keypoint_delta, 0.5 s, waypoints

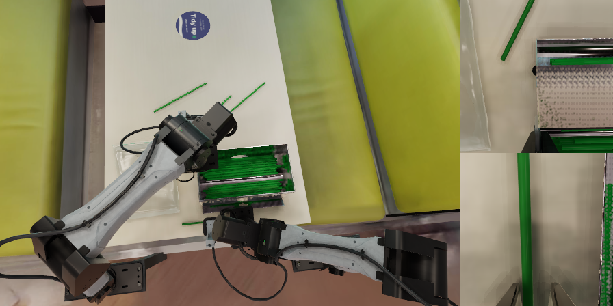R 44 817 38, -29 92 27, -9 -30 95, 17. L -50 682 174, -1 99 13, 99 0 10, 2. Camera 833, 5 96 28, 100 -5 0

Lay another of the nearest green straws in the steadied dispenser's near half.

R500515501500498510502503492 L500500500496500500504500500
